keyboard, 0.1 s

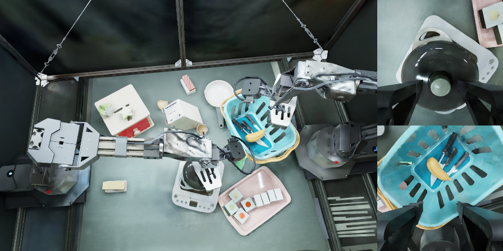R 245 675 306, -1 100 1, 26 -1 97, 45. L 25 759 158, 1 100 0, 32 0 -95, 45. Camera 878, -2 93 38, 100 2 0

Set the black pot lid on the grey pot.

L> a8 r8
